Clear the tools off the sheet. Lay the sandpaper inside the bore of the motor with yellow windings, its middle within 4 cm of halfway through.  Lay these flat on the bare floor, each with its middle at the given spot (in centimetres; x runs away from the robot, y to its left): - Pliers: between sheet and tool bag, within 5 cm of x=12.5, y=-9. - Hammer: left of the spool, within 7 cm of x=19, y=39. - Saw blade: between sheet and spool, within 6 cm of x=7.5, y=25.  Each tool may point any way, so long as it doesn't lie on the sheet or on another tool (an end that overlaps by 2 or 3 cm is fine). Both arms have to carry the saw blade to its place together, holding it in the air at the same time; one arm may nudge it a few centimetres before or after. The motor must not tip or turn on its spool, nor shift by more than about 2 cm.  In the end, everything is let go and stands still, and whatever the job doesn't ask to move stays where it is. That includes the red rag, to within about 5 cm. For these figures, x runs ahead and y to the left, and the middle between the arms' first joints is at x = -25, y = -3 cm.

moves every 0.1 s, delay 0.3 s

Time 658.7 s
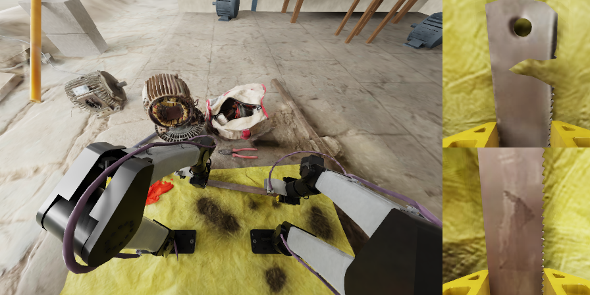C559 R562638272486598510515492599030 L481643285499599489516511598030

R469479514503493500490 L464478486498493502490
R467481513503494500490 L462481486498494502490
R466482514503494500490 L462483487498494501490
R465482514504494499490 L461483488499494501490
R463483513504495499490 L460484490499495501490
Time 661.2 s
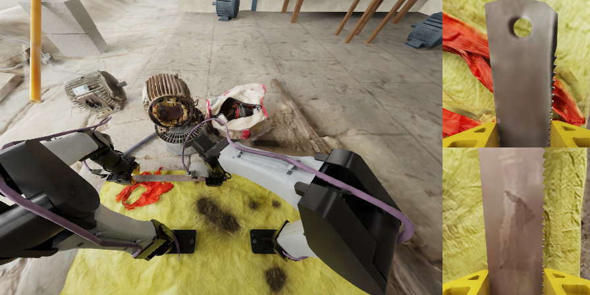C559 R490628287483598508499492600030 L407632287501599490499510599030

R493509547504499498490 L492502541
R495507541503499498490 L494501534
R497506533503499498490 L496500526
R500503522502499498490 L499498515
R501503519502499498490 L500498513
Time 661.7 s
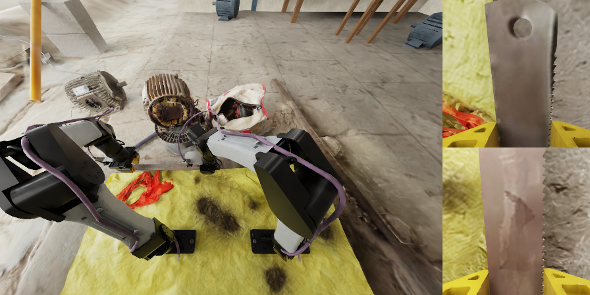C559 R483631302483598510499490599030 L400635302501600491500509600030

R501503519502499498490 L500498511
R500504520502499498490 L499498513
R501504518502499498490 L499498511
R501504516502499498490 L500498510
R502503516502499498490 L501497509
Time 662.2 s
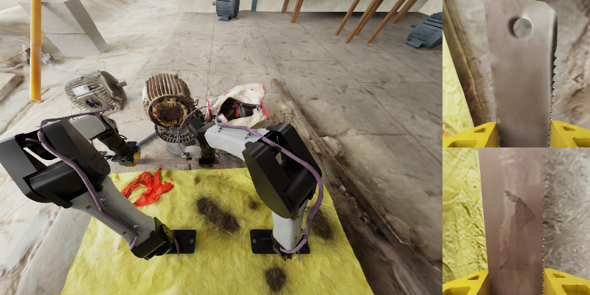C559 R481633309483598510499490599030 L399636309501600492500508600030

R502504516502499498490 L500497509
R502504516502499498490 L501498509
R502503513502499498490 L501497506
R503503510502499498490 L502497503
R504502508502499498490 L503496501
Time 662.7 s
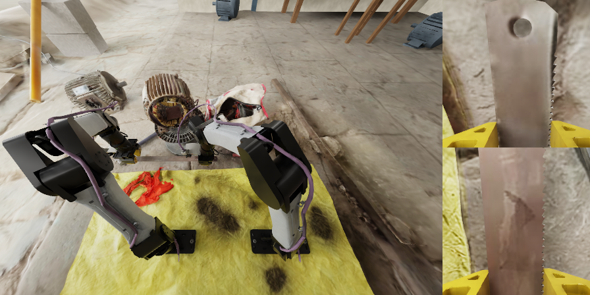C559 R480633312483598510499490599030 L397637313500600492500508600030

R504502508502499498490 L503496501
R504502508502499498490 L503496501
R504502508502499498490 L503496501
R504502508502499498490 L502496501
R503502508502499498490 L502497500
R503502506502499497490 L502498498
R503503504502499497490 L502499497
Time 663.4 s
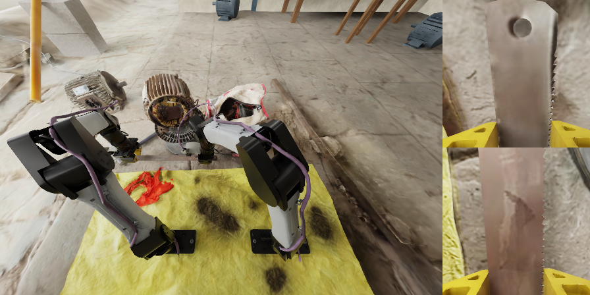C559 R479634314483598510499490599030 L397637315501600491500509600030

R503502503502499497490 L502499497
R503503503502500498490 L502499497
R503502504502500498490 L502499497
R503502503502500498490 L502499497
R503502503502499498490 L502499497
R503502503502500498490 L502499497
R503503503502500498490 L502500497
R503502504502500498490 L502500497
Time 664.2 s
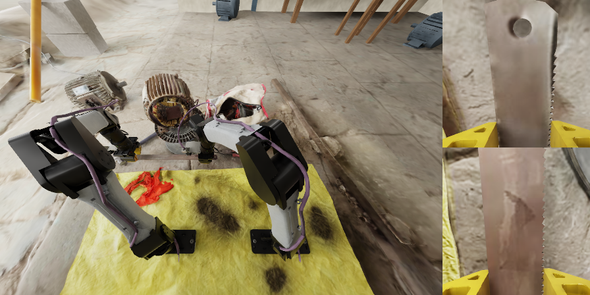C559 R480634314483598510499490599030 L397636315500600492500508600030

R503502504502500498490 L502500498
R503502504502500498490 L502500498
R503502504502500498490 L501501498
R502502504503500498490 L501501498
R502502504503499498490 L501501498
R502502504503500498490 L501501498
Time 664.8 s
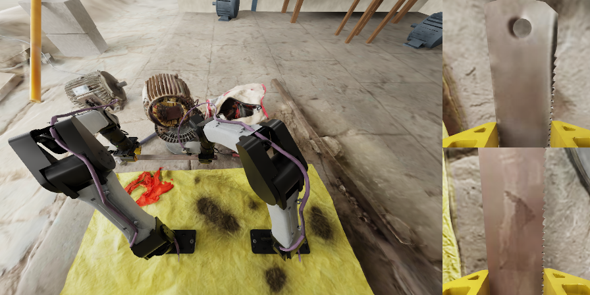C559 R480634314483598510499490599030 L398636315501600491500509600030

R502502504503500498490 L501500498
R502505504503500498490 L501503498
R502508504503500498490 L501506498
R502509504502500498490 L501506498
R503512503502500498490 L501509499
R503513503502500498490 L501511499
R503511503502500498490 L501510499
R503511503 L501512499
R503512503 L501512499
R503511502 L501511499
R503512502 L501512500
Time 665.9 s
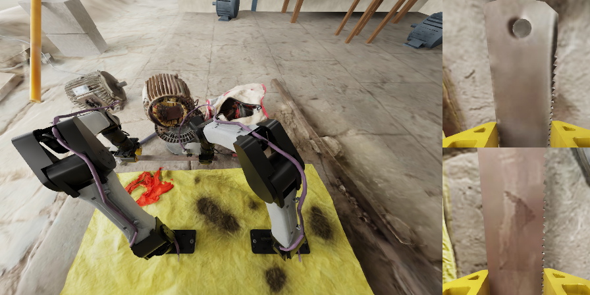C559 R480636314484598509498490600030 L398638315501599490499510599030

R503513502 L501513500
R502512502 L501512500
R502512502 L501513500
R502512503 L501513500
R502511502 L501511500
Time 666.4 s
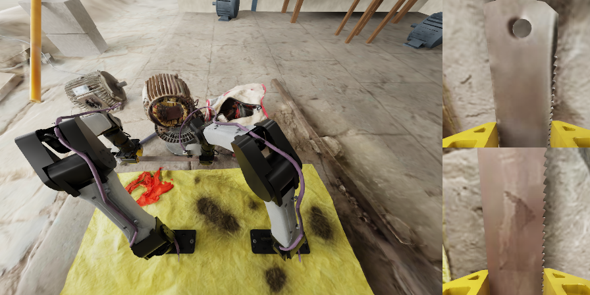C559 R480639314484598510498490599030 L398640315501599490499510599030

R502512502 L501512500
R502512502 L501512500
R502511502 L501511499
R503512502 L501512499
R503512502 L501513499
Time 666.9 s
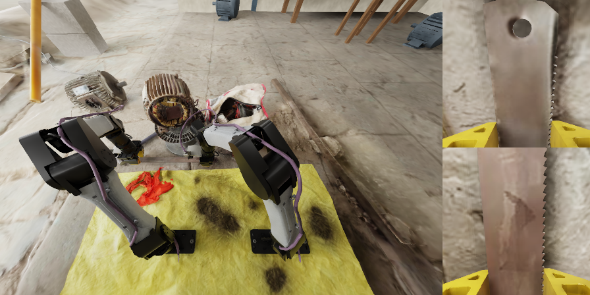C559 R480642314484598510498490599030 L398643315501599489499511599030

R502514502 L501514500
R502514501 L501515500
R500500500500500500490 L500500500500500500490
hold
R500499500
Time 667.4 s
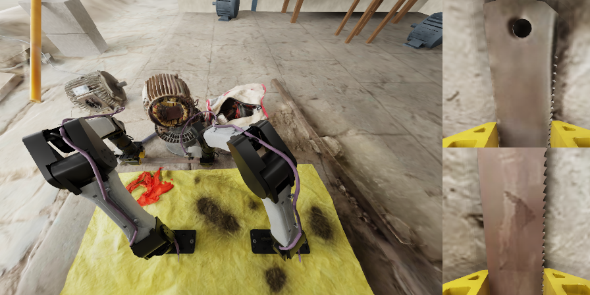C559 R480644315484598510498490599030 L398645314501599489499511599030

hold
R499499501501500500520 L500500500500500500520
R499499501500500500520 L500501500500500500520
R499499501500500500518 L500501500500500500518
R498500498 L498502504
R496500497 L496502506503500502500
R496500497498501503500 L496502507503500502500
R496493496498501503500 L496495506503500502500
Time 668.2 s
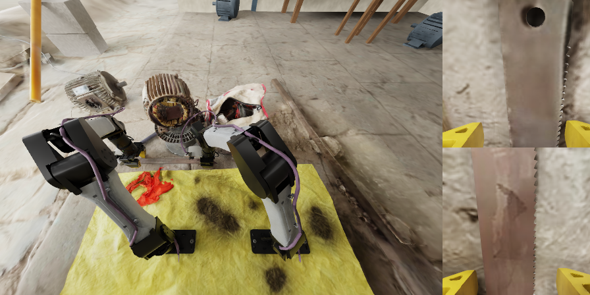C559 R481644315487598511497488599049 L399645313502599487499513599049

R496486496498501503500 L496488506504500502500
R501470490498503503500 L494474501504499502500
R505454486499505503500 L493460496504499502500
R517442479501512505500 L490447483505497503500
R529437471502518506500 L486438471506494504500
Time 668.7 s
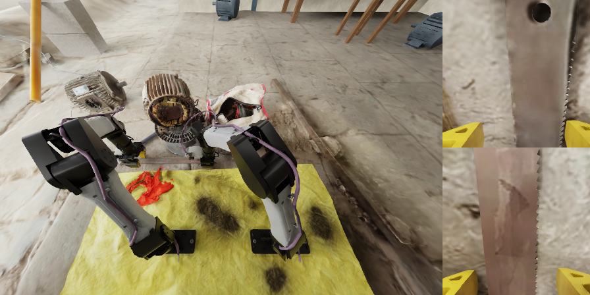C559 R482644315488599510497489599049 L399644312503599485499515599049

R542443466501523506500 L482439458506492504500
R547451467500525505500 L482447450504492502500
R551459471500527505500 L483459448502494501500
R554464474499527505500 L483465449501495501500
R558469478500527505500 L485472456501497501500
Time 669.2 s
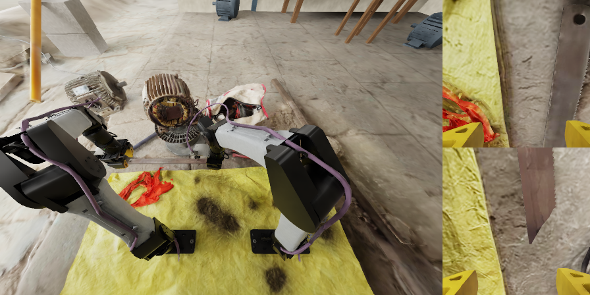C559 R494626306491599514512488599049 L396625303502599488491512599049

R560473482500526505500 L486475463502498502500
R561477484500525505500 L490481474
R561479485500524505500 L492485482503501502500
R558481486500522505500 L494490491503501503500
R554482486501520505500 L494493497503502503500
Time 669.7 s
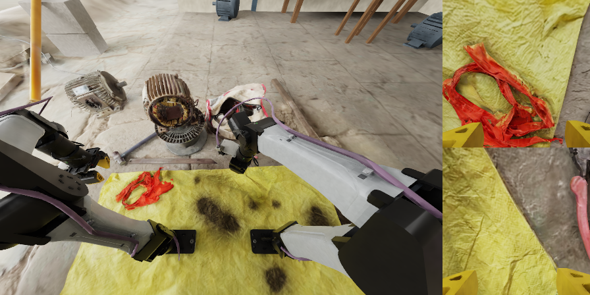C559 R520615299496598517544487589049 L390612284505599487481513597049

R543484487501515505500 L494494501504502504500
R534486488501511505500 L493494502504502505500
R520489491502507505500 L493494503505501505500
R511490495503505506500 L493494503505501505500
R500490499504502506500 L493494503505501505500
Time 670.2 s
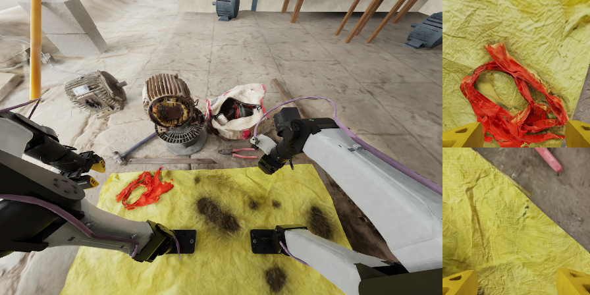C559 R547608296502599517570487570049 L390611280507599486481515597049

R494491501505500506500 L493494503505501505500
R490491502505499506500 L493494503505501505500
R489491503505499506500 L493494503505501505500
R489491503505500506500 L493495503504501505500
R490491504506500506500 L494499503503501503500
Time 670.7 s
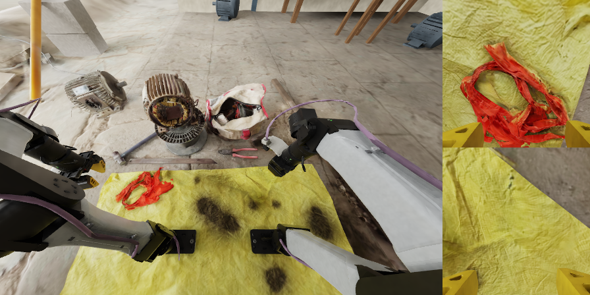C559 R554608294504599514574488566049 L390610280507599486481515597049

R490491505506500506500 L496502503
R490491505506500506500 L497503502
R490491505506500506500 L498503502
R490491505506500506500 L498503502
R490491505506500506500 L498503502
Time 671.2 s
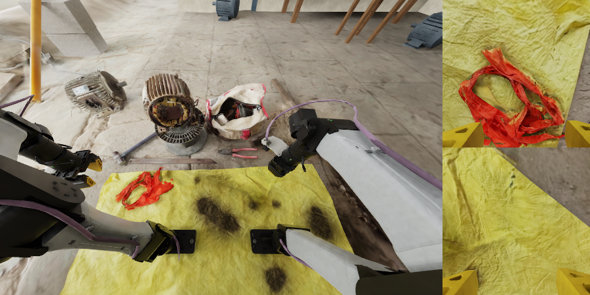C559 R554608293503599513574488566049 L388608280503599489481511598049

R491491505506500505500 L498503502
R493494504504500504500 L498503502
R495497503502500503500 L498503502
R497499503 L499503501
R497499503 L500503500
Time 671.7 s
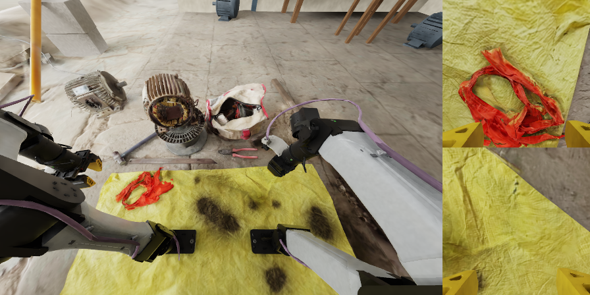C559 R553606293500599517574489566049 L388608281503599489482511598049

R498499502 L500503500
R498499502 L500503500
R499499502 L500503500
R499499502 L501503500
R499499502 L501503500
R499499502 L501503500
R499499502 L501503500
R499499502 L501502500
R499499502 L501502500
R500499502
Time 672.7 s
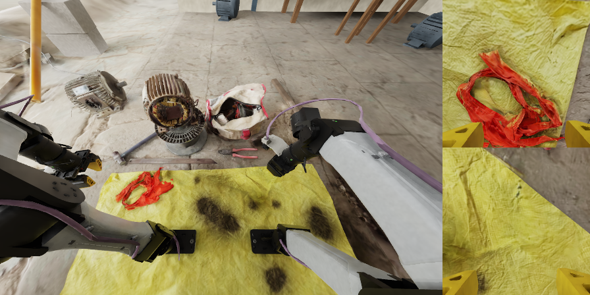C559 R552606293498598517574490567049 L388609281502599490482510598049

R500499502
R500499502
R500499502
R500499502
R500499502
R500499502
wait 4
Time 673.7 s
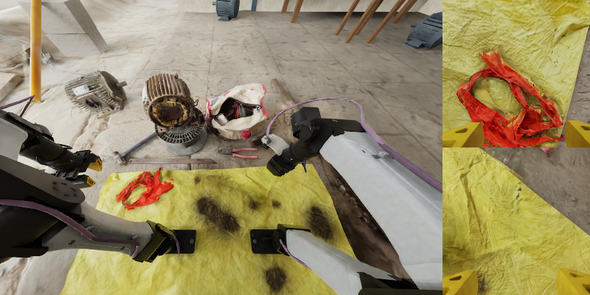C559 R552606294498598518574489567049 L388609281503599490482510598049

hold
hold
hold
hold
hold
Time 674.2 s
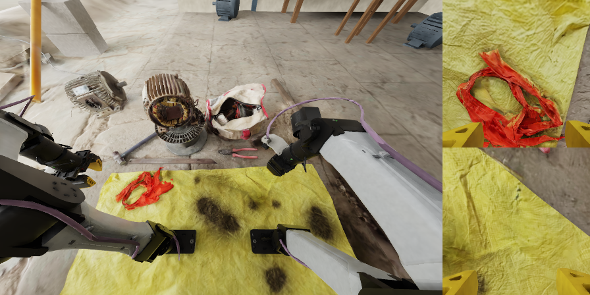C559 R552605294498598518574489567049 L388609281503599490482510598049

done
